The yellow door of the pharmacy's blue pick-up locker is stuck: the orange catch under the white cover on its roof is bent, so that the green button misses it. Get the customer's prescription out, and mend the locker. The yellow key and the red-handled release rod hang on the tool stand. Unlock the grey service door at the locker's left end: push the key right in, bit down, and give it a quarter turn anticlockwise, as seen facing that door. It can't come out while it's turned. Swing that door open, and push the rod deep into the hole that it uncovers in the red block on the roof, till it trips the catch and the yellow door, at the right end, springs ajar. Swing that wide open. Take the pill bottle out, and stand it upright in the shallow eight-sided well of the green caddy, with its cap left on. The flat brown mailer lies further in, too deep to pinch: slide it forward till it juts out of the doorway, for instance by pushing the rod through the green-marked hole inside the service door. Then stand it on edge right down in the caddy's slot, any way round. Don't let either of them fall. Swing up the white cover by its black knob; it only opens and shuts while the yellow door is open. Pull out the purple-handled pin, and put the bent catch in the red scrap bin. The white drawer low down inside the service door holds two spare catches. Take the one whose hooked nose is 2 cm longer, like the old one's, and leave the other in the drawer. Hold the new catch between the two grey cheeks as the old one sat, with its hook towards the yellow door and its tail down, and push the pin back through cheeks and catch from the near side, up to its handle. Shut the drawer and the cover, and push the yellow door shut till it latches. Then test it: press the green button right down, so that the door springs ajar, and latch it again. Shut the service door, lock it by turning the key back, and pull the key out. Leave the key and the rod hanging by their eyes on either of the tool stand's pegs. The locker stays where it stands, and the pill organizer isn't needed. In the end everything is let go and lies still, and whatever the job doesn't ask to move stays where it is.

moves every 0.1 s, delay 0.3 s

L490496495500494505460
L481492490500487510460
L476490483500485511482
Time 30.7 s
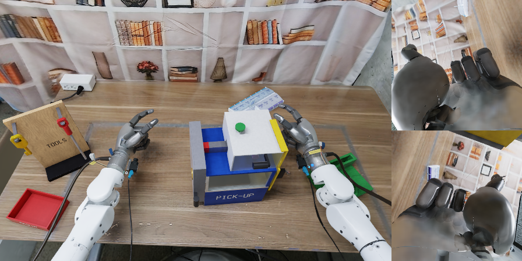C551 R568652388414490550459455420095e605636244 L469656387591482538477553582096e428635247

L477491479500486511500
L475492477499485511500
L474492476499485510500
L486496484500492505500
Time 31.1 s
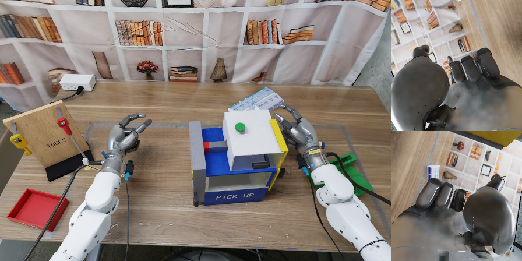C551 R568652388414490550459455420095e605636244 L460653384584494553456548576053e423635239

L485497484500492505500
L476495481500487508500
L481495483500490506500
L482496482499491505500
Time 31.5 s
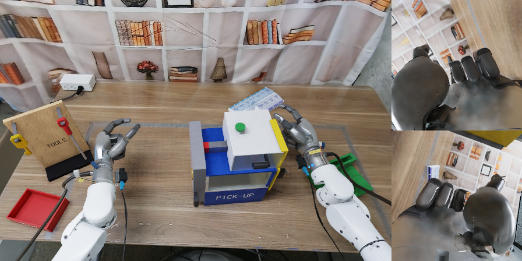C551 R568652388414490550459455420095e605636244 L451651377574503567438542566053e419634229

L476495479499488507500
L479495482499490506500
L480496482499490505500e509505481
L474494480499487506500e515508478
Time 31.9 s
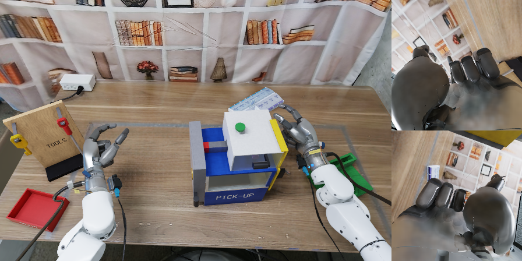C551 R568652388414490550459455420095e605636244 L442649370561510579424536555053e417633223

L476496481499488504500
L476496482499489504500
L473494480499488506500e518508482
L477495483499489505500e524511483
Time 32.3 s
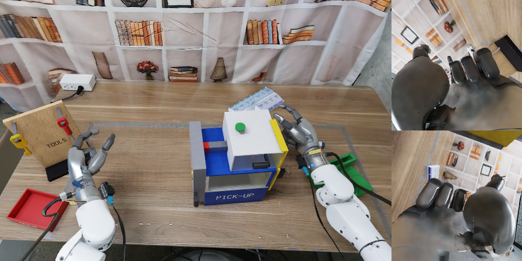C551 R568652388414490550459455420095e605636244 L432647362545516588413529539053e421634215

L474497483499488503500
L470494482499486505500
L475493485499488505500e521508491
L475493486498489504500e527510493
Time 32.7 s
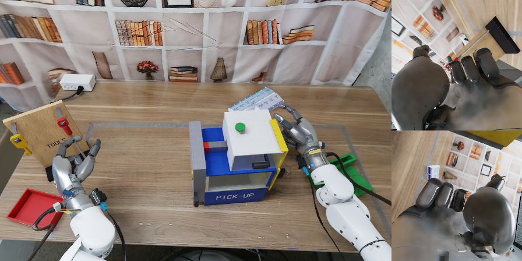C551 R568652388414490550459455420095e605636244 L422645355529520594406523524053e427637209

L469494484498486503500
L473494488499488503500
L475492491498488504500
L470490491497486505500e527511510
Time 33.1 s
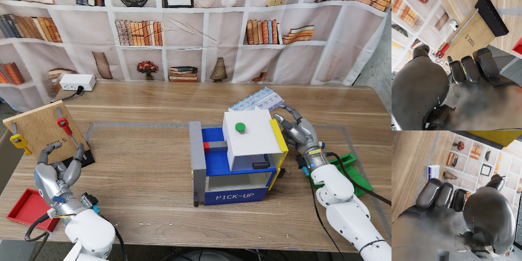C551 R568652388414490550459455420095e605636244 L412643350513523596402517509053e433639207

L476489494499489504500e531511509
L476493496499489501500
L474493497498488503500
L475490498498489504500e519507521
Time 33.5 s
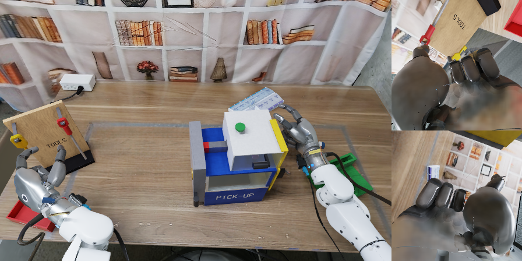C551 R568652388414490550459455420095e605636244 L402639346494526596401509491053e439642209

L486494500499493502500e522506514
L488498501499494500500
L487497502498494501500
L487494502498494502500e517503516
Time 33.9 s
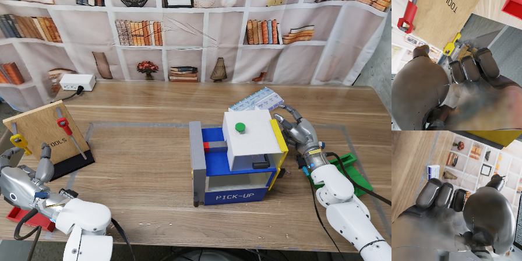C551 R568652388414490550459455420095e605636244 L393636345479528594403504477053e446644215

L489495501499495501500e522503515
L491500501500496499500
L491499500499496500500
L492497501499496501500
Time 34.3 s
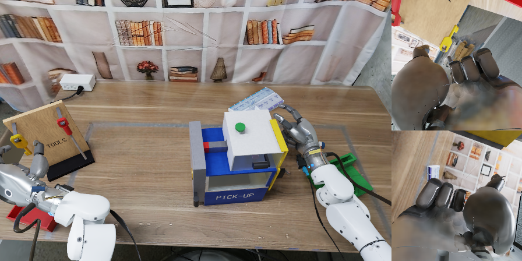C551 R568652388414490550459455420095e605636244 L388635346471530591405502469053e452646221

L492497501499496501500e519500513
L493498501499497501500e524500512
L497502501
L498501500
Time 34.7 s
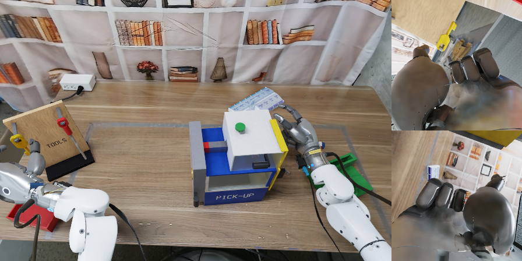C551 R568652388414490550459455420095e605636244 L385633346466531589407499464053e456646225

hold
hold
L495506505
L491510509
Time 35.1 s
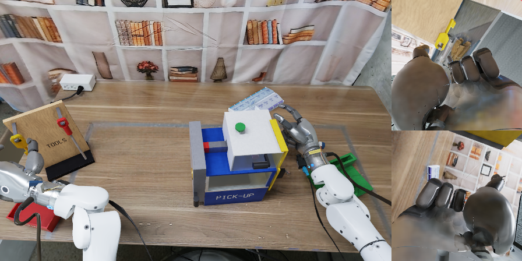C551 R568652388414490550459455420095e605636244 L384634346465531588407500463053e460646227

L492510507
L493506507e509499512
L494505508e511499513
L495506508
L496503505
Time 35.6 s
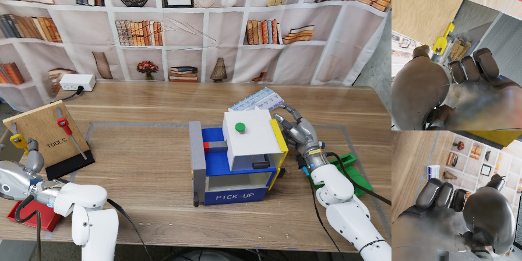C551 R568652388414490550459455420095e605636244 L382637349465531588407499463053e460646229

L497501505
L497502505
L496502506e504499510
L496502507e505498510
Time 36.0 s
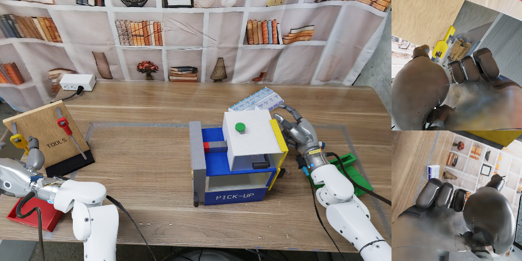C551 R568652388414490550459455420095e605636244 L381639352465531588407500463053e463645233

L498502504
hold
hold
hold
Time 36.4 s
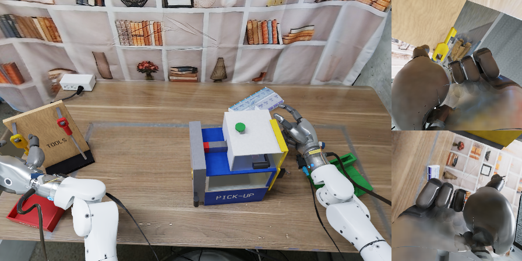C551 R568652388414490550459455420095e605636244 L379639354465531588407500463053e463645235

R500500500500500500460 L500499500500499500460
R500500500500500500460 L500499500500499500460
R500500500500500500465 L500500500500500500475
R500500500500500500482 L500501500500500500479
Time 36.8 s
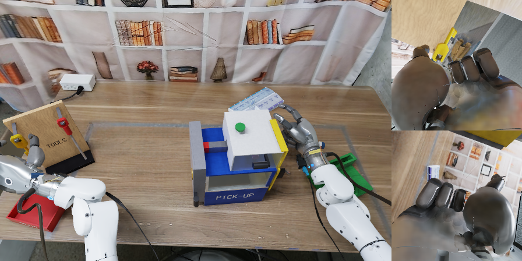C551 R568652388414490550459455420070e605636244 L379639354465531588407500463026e463645236

R500500500500500500495 L500501500500500500479
L500500500500500500479
hold
hold
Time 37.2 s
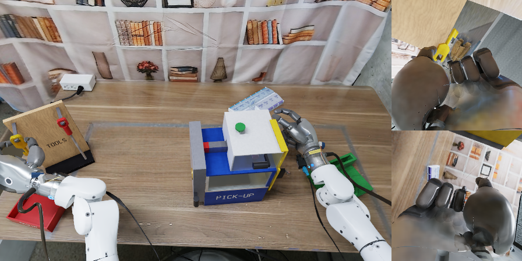C551 R568652388414490550459455420033e605636244 L379639354465531588407500463025e464645236

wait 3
R496486501503495496500 L500497499
R492471502506490492500 L501494498
R495470504506491493500 L501494498
R492469503506491493500 L506495491
R488468500507489491500 L510498484
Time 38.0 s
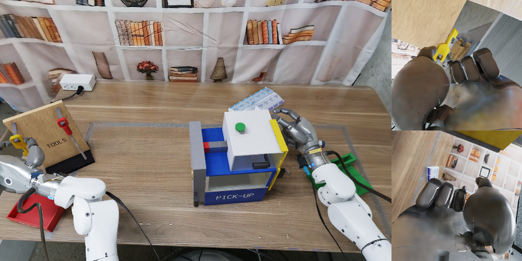C551 R567650388411492545462458418033e606635245 L379639354465531588407500463025e464645236

R492472501506491493500 L509500486
R490472500507491493500 L517498487501503500490
R485471496507488491500 L525493487502507500490
R490476498505491493500 L521495490502507500490
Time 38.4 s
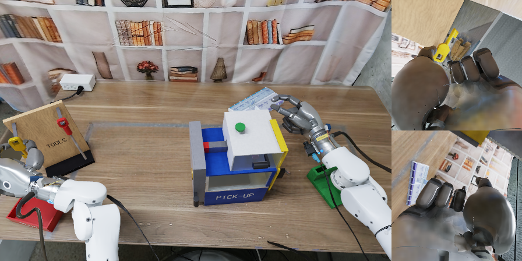C551 R563638388405499532470469410033e611630250 L381638350465531588407500463025e465645232

R490475497506492493500 L524493495502510501490
R483475492507489491500 L531489501503514501490
R485476494506490493500 L527490501503512501490e487499473
R500500500500500500500 L500500500500500500490
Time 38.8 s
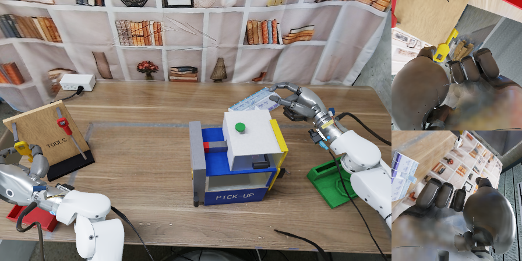C551 R559628387402507519480479404033e614626254 L389636346472529592404501471025e466645223

R500500500500500500500 L500500500500500500490
R497501497 L502500503
R498494500 L504498501
R500497500
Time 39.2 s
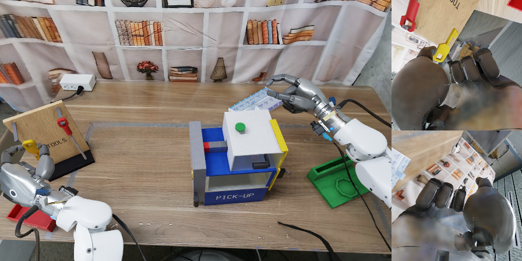C551 R555623386401512512486484402033e615623257 L394634346479527594402501478025e464645218

R500499500
hold
hold
hold
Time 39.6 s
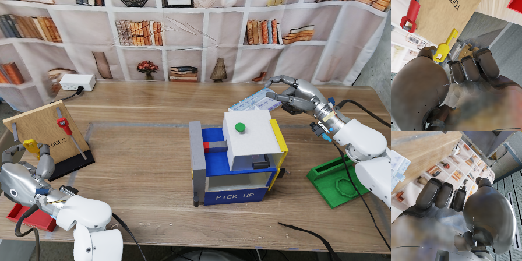C551 R555623385401512511488485402033e615623257 L394635347480527594402502479025e464645218

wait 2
R492490492503495497500 L510494505501507500490
R483481484506491494500 L520487510503514501490
R485480487506492496500 L516488507502511502490
R484481486506492496500 L516490507502511502490
R481481482506490494500 L522487510503515501490
